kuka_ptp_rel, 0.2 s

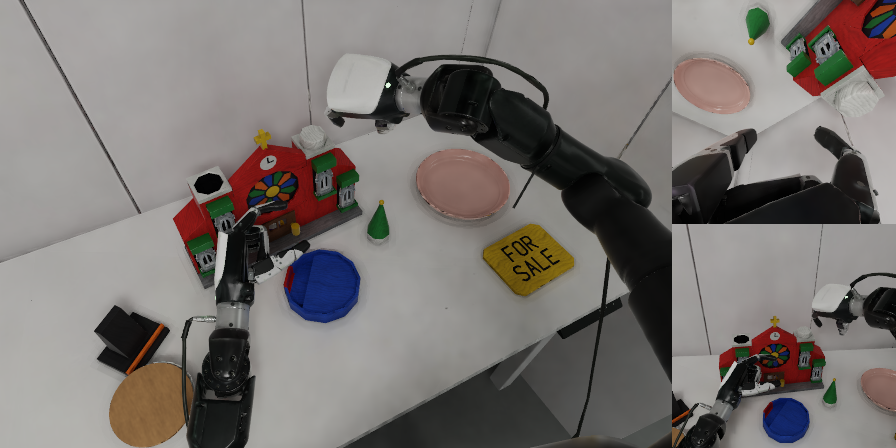R joints -60 -37 37 5 -50 -10 52, 599 -170 264, 33 -32 -89, 69 72 0, 56, tips -10 112 179, -9 190 179, -9 118 108, -35 125 113, -59 129 105. L joints -22 15 -29 11 -21 -3 4, 520 -1 190, 0 -99 13, 95 4 31, 60, tips 10 108 183, 10 191 180, 12 122 112, 39 125 116, 64 129 106. Camera 92 140 789, 53 -28 -80, -46 -89 0

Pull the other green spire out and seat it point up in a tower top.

R: PTP_REL {A1 -3.71, A2 2.96, A3 5.07, A4 6.34, A5 -0.58, A6 1.19, A7 -3.71}
R: GRIP(64.3)
L: GRIP(65.8)
